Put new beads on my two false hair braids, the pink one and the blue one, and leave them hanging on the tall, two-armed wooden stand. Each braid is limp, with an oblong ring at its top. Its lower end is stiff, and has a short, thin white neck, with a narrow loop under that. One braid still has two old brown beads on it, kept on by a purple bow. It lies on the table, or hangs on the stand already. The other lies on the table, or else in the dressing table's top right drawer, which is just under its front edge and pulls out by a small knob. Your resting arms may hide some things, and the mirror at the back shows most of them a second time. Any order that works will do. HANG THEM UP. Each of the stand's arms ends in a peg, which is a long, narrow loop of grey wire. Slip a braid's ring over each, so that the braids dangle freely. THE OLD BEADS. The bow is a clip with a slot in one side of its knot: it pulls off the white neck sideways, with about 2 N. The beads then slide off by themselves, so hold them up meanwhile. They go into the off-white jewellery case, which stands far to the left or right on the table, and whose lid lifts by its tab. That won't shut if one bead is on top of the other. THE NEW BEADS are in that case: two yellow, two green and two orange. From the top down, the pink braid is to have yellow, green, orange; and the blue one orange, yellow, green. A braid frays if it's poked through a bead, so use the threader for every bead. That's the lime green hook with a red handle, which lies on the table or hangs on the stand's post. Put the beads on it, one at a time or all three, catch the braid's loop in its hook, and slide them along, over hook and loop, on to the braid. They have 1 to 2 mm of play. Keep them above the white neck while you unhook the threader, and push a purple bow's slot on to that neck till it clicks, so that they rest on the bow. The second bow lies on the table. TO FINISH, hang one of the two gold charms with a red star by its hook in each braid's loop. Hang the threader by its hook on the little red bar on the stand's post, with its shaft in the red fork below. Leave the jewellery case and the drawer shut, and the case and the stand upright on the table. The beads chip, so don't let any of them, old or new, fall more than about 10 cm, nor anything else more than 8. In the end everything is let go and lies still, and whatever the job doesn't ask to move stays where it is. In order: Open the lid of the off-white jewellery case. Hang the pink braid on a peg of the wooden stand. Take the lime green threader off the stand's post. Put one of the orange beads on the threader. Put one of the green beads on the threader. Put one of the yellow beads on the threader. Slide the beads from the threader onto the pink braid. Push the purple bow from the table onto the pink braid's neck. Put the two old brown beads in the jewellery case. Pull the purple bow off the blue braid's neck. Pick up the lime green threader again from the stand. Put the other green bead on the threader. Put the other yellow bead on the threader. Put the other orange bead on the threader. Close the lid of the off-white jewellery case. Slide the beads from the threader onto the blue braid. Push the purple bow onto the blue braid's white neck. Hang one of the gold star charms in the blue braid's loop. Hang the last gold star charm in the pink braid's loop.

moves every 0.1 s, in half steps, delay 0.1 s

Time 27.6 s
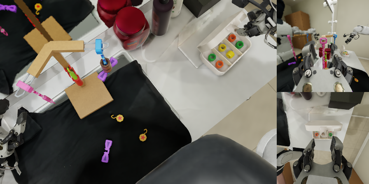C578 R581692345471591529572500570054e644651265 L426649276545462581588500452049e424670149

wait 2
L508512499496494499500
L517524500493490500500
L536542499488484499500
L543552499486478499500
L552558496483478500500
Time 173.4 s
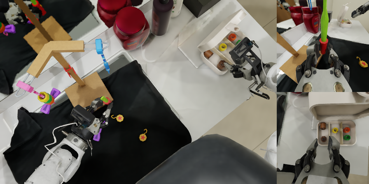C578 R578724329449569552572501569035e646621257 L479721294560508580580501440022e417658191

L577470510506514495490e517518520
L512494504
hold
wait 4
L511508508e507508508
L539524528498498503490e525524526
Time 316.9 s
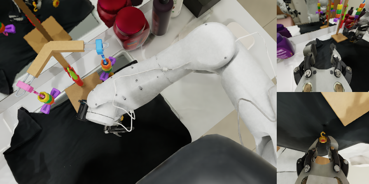C578 R481738279509600498525499597024e541641307 L414697225489509599599500511041e426622123

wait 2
R491504498501498508490e508506503
R466508495504494528490e525522511
R438504487509490552490e546544519
R421482476510488567490e560556519
R417452471509488572490e565556516
R429434475509494566490e559548511
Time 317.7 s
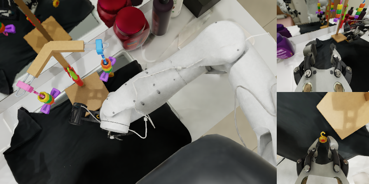C578 R466735278468594507518499598024e550647310 L414697225489509599599500511041e426622123

R457448481504498545490e541532505
R488480489500498517490e519514501
R501498496
hold
hold
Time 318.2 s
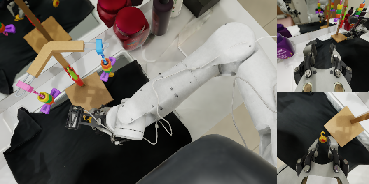C578 R458727275444582508516501599024e558654311 L414697225489509599599500511041e426622123

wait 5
R493500500500500503490e498506499
R472496501504502515490e500522493
R444488506505506531490e502544487
R431482506506510542490e507562478
R430474511508512550490e511574471
R439468512510514554490e517582463
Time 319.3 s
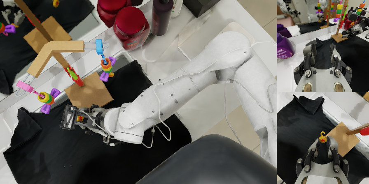C578 R446722277425564515520500598024e559663308 L414697225489509599599500511041e426622123

R454464518513516554490e522584457
R474462515514516552490e524580453
R492464514513518547490e526570452
R505472511513516537490e523558455
R510480507510512527490e519544464
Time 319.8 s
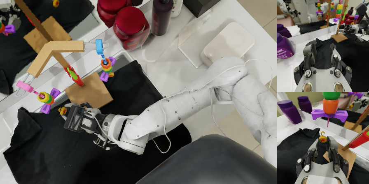C578 R437709281407519532533499594024e564681298 L414697225489509599599500511041e426622123

R509492504505508516490e512526477
R503500502501504506490e504510491
hold
hold
hold
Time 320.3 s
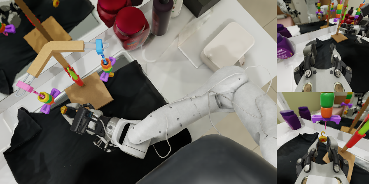C578 R438707282407509537537500593024e566686293 L414697225489509599599500511041e426622123

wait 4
R490498503
R482496504
R485496504
R485498504
R482498504e496512485
R482496504498498499490e497514483
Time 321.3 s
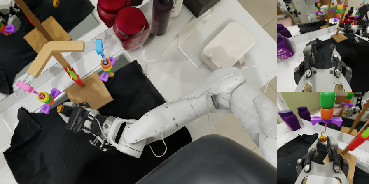C578 R434707283408508537537499593024e564686293 L414697225489509599599500511041e426622123

R490502503
R490502503
R487502501
R488500503
R494500505e502512487
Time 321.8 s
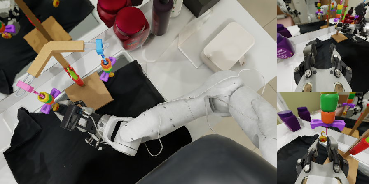C578 R431707284407509537537500593024e563688290 L414697225489509599599500511041e426622123

R498498509e509514487
R504504508
R504504508
R506504509
R505502506
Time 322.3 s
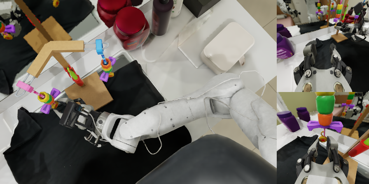C578 R431707286407509537537500593024e564690289 L414697225489509599599500511041e426622123

R505502506
R504500505e510510490
R504500505e509512487
R503506500
R501508496
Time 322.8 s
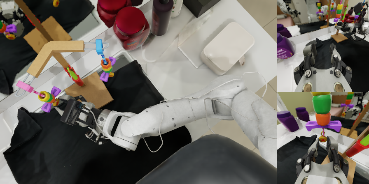C578 R432707288408509537537500593024e565691288 L414697225489509599599500511041e426622123

R501508496
R499508494
R498508493
R498508493e502512484
R499506494e503512485
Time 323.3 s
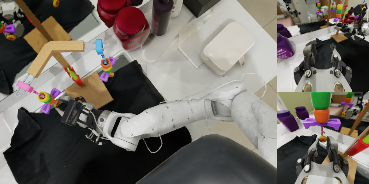C578 R431708287407509537537500593024e565691287 L414697225489509599599500511041e426622123

R502506497
hold
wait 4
R500498500500500500519
R500498500499500502519
R500498500499500502516
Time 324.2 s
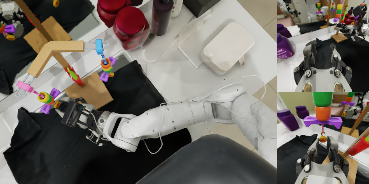C578 R431709287407509537537500593032e566693285 L414697225489509599599500511041e426622123

hold
hold
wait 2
R510502497
R518502493
R519504494
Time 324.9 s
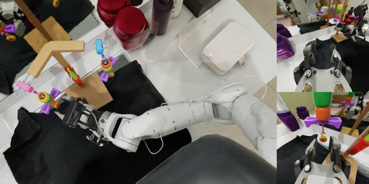C578 R432709286407509537537501593041e567693285 L414697225489509599599500511041e426622123

R518504493
R518504493
R516502492e517510487
R515502493e518512486
R514504495
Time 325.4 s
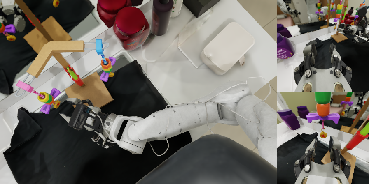C578 R436709285407509536537501593041e571694284 L414697225489509599599500511041e426622123

R512502497
R512500497
R511502498
R510504497
R508502496e511510485
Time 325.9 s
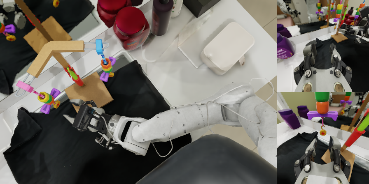C578 R439710284407509536537501593041e573695283 L414697225489509599599500511041e426622123

R508500496e510510483
R508502496
R506500495
R507500498
R508500499
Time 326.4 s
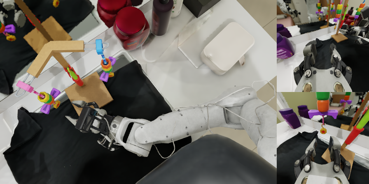C578 R441710283407509536537501593041e576696281 L414697225489509599599500511041e426622123

R510502497
R510502497e511508485
R510502497e512510484
R507502498
hold
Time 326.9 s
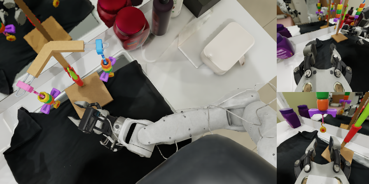C578 R443710282407509537537501593041e578697280 L414697225489509599599500511041e426622123

hold
hold
hold
hold
hold
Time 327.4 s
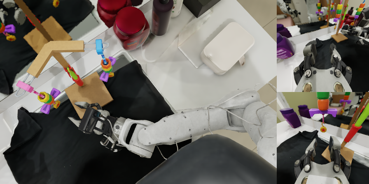C578 R443710282407509536537501593041e578697279 L414697225489509599599500511041e426622123

hold
hold
hold
hold
hold
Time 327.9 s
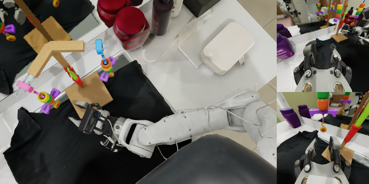C578 R443710282407509536537501593041e578697279 L414697225489509599599500511041e426622123

hold
hold
hold
hold
hold
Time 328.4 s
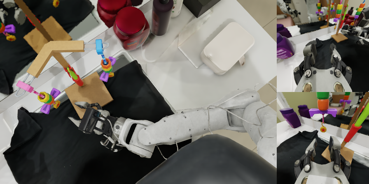C578 R443710282407509537537501593041e578697279 L414697225489509599599500511041e426622123

done
